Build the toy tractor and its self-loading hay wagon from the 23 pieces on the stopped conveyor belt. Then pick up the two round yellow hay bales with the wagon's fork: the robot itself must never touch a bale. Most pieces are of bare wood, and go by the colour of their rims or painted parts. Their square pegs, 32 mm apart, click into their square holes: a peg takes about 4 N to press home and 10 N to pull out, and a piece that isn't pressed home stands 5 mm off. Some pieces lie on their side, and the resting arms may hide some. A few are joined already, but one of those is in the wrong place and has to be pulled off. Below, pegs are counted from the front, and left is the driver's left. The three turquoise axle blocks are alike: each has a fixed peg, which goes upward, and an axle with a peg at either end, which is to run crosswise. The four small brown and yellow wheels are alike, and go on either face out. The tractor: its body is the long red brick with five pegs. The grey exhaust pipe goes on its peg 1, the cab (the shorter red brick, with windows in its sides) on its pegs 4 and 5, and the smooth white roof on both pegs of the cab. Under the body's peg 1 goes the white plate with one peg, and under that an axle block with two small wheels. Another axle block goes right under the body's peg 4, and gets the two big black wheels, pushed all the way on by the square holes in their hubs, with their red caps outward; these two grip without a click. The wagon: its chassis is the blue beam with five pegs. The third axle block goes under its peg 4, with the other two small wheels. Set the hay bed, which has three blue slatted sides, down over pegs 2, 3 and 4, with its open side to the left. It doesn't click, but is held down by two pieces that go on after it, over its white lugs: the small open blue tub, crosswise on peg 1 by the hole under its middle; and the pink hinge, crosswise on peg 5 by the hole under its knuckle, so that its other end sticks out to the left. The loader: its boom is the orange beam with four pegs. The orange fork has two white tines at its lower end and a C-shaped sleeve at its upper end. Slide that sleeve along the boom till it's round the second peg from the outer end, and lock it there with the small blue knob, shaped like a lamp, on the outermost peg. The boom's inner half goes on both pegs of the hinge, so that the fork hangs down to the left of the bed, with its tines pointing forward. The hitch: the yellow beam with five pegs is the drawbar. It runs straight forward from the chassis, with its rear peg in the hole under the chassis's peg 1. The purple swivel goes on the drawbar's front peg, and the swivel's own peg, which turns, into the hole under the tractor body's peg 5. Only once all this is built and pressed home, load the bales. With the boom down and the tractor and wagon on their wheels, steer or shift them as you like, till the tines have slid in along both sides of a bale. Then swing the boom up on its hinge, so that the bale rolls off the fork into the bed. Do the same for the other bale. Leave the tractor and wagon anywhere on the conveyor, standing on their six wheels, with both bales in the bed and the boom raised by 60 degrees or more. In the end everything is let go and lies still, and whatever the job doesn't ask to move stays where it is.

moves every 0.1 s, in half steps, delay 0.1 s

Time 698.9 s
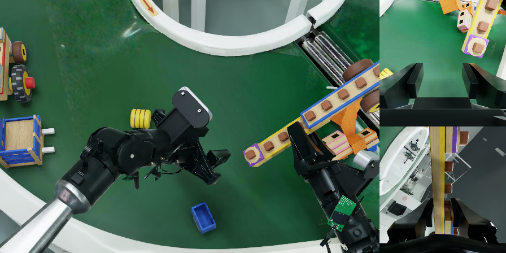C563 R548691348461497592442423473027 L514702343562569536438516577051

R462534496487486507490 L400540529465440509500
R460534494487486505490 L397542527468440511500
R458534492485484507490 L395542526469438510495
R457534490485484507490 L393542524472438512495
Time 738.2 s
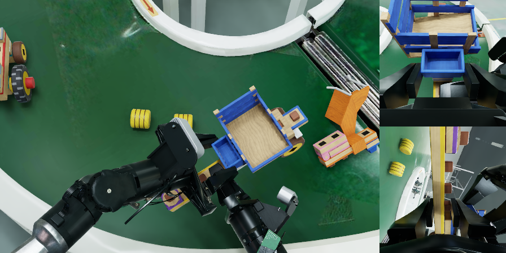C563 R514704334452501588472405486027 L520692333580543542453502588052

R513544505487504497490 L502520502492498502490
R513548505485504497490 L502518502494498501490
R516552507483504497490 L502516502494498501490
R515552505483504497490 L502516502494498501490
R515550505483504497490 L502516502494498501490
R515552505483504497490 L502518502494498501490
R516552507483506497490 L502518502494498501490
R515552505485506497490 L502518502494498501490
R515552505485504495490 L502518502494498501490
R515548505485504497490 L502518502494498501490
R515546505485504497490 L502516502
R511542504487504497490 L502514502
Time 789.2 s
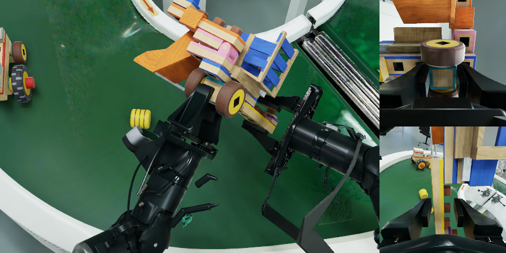C563 R528688353423528557547464581037 L513653344544463582543589516031

R498506500
R498506500
R498506500498500500463
R498506502498500500463
R500506500498500500474
R500506502498500500475
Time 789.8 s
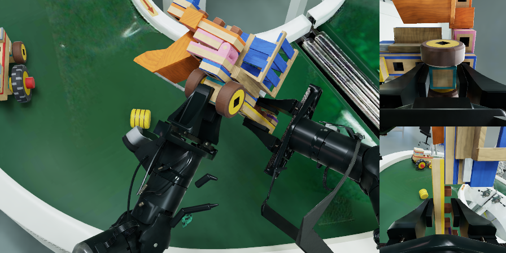C563 R528688353423528557547464581027 L513653344544464582543589516031

R500504502498500500475
R500504500
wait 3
L500498500502500500532
L500498500502500500532
L500500500500500500526
R500490498 L504504501498500500507
R500484498 L504506501
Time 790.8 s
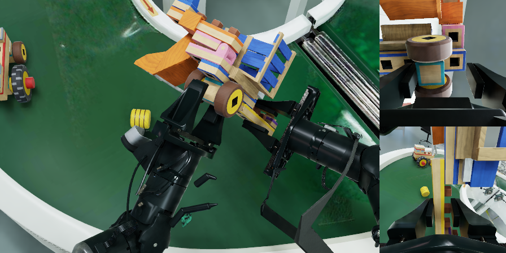C563 R528691353423530556546466582027 L512652344543462582544588518062

R500486498 L504506501
R500486498 L504504499
R500488498 L504506501
R500488498 L504506501
R500490498 L504506501
R500492498 L504508501
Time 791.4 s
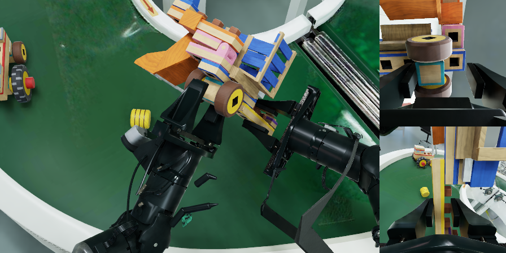C563 R528691353423530556547466582027 L512652344542462582544588518062

R500494500 L504508501
R500494500 L502508502
R500496500 L502508502
R500496500 L502508502
L502508502
L502508502
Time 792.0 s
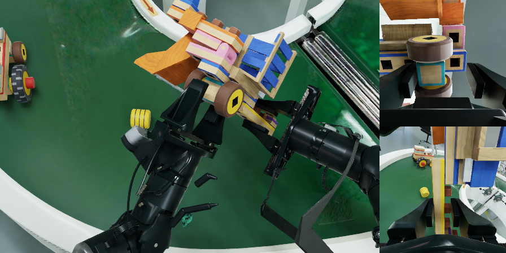C563 R528690353423529557546465581027 L513652344542462582544588518062

L502506502
L496524491
L490544480
L480548463
L468536454502500500500
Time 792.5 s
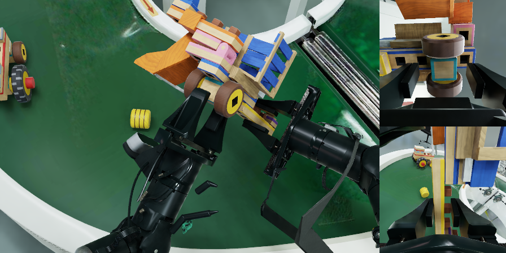C563 R528690353423529557546465581027 L513657342544464582543589516062

L448512466500496500500
L432498486496492503500
L405480515493484507500
L389472537489482515500
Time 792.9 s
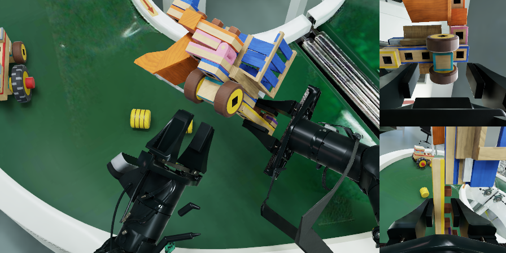C563 R528690353423529557546465581027 L506659336544465583542589516062

R495512507502502491490 L374470542487480525500
R491526514505504485490 L370468533486482533500
R484540524512508469490 L383468518490486543500
R479552529518508458490 L396472509492490551500
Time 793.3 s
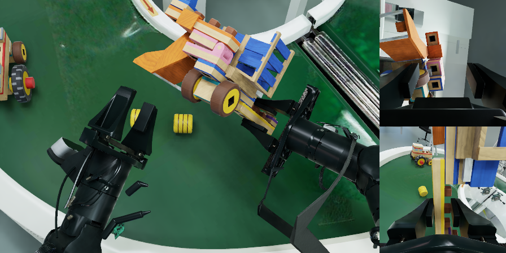C563 R528691354425531559547462580027 L484651341538474589530594515062

R482552530526510448490 L418486507492492561500
R486542531533510444490 L434498506491494567500
R494524530541512441490 L448514515490496571500
R499510527543512440490 L456522523488498572500
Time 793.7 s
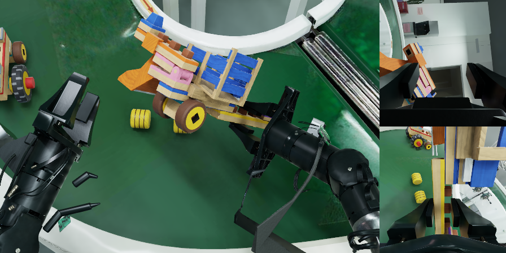C563 R523698357435540565536440572027 L468646342538488592497599515062

R505498524547514439490 L459532537484500569500
R508484519551514438490 L457540550480500563500
R507470515555514440490 L451556567476500560500
R505462513557514441490 L444566577474502561500
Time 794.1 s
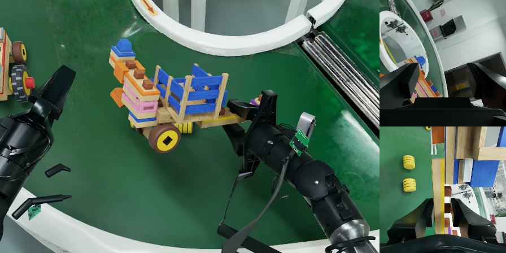C563 R520700358449541575516418556027 L459649346537509593456589509062

R496458509559516441490 L431576584469502559496
R491456506564516442490 L424580585467504556500
R473462497566514444490 L412588588466504552500
R458462492570510445490 L406592587465506550500
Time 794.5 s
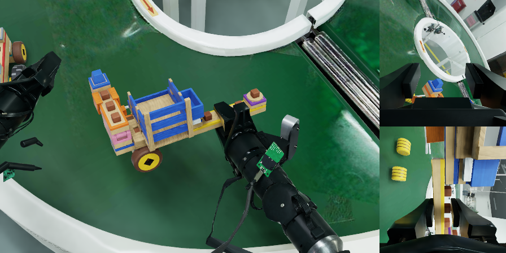C563 R515700357461534585491406534027 L445661359527537589425566495059

R437470480572506452490 L401596584464506544500
R423478471573502456490 L400598578466506542500
R421476465568498465490 L400598570467508537500
R425468462566494472490 L403598563466508536500
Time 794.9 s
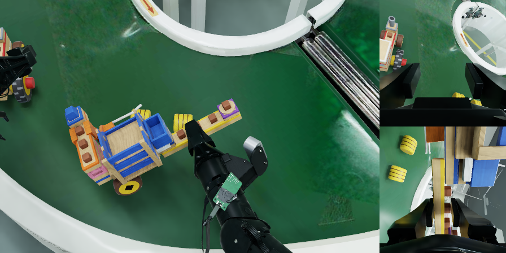C563 R503706351466523591467406512027 L426679373513562578408538486059

R438454466562494483490 L407592554470508533500
R448442468559494490490 L414588546472508530500
R467428480553494497490 L426574536477508525500
R484418491545496501490 L436562527480506521500
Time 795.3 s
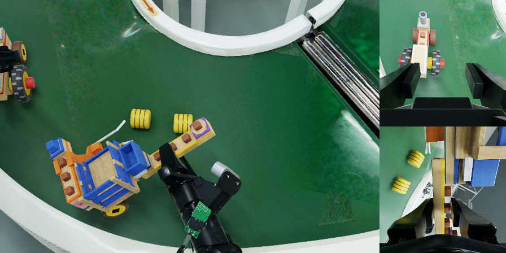C563 R493713345464517592455410498027 L409697383500577564402512485059

R493412497542498504490 L451544518485504515500
R496412499540498506490 L460532512488504511500
R496412499540498506490 L478510502493502504500
R496412499540498506490 L495492495
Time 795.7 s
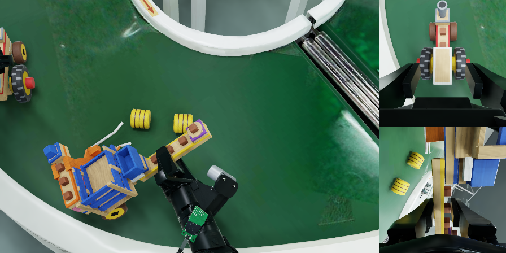C563 R492713345463515592454411496027 L399709388492583555401498488059

R496418499538498504490 L504480491
R495430497531498504490 L508476488505500493500
R497442496527498501490 L510478488505500493500
R500452498521500502490 L510478488503500493500
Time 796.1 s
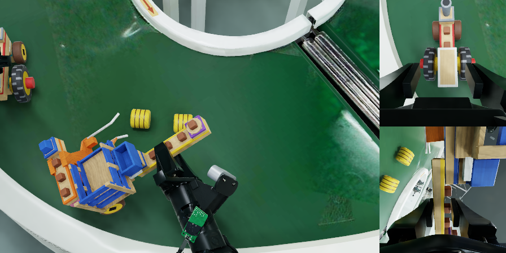C563 R491708345462507592456411488027 L398710388491584554401496489059

R502464498516500501490 L510480490505498493500
R502474500511502502490 L509484492503498493500
R502484500505502503490 L505490495
R502492500
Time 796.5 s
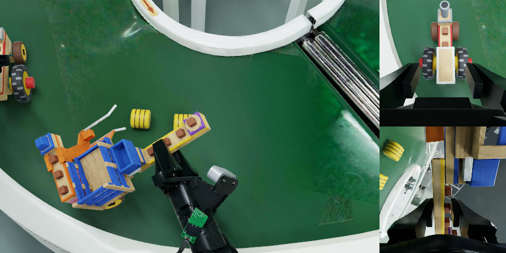C563 R491704345461500592456412481027 L399707387493583555401499489059

hold
hold
hold
hold
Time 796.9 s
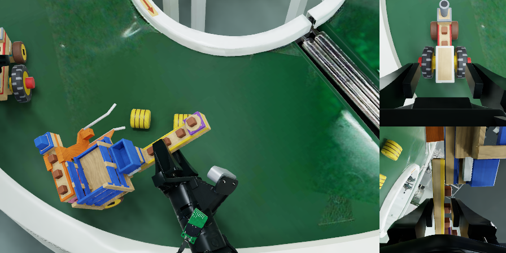C563 R491703345461499592456412481027 L399707387493583555401500488059

hold
hold
hold
hold
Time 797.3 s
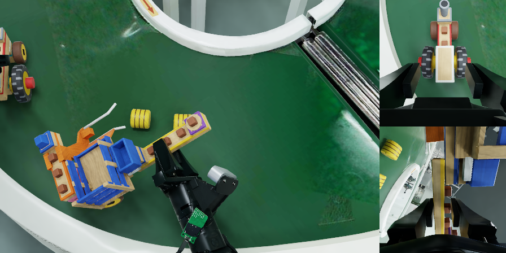C563 R491703345462499592457412481027 L399707387493583555401500488059

L501522504494502499500
L501544506487502497500
L501558514487502497500
L502564520491502498500
L502556522
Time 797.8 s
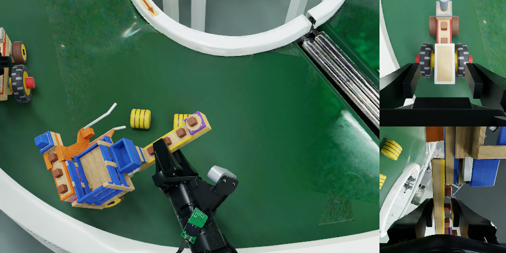C563 R491703345462499592457412481027 L399712388495586551401501488059

L502546522
L500534520
L498526519502500502500
L501518514
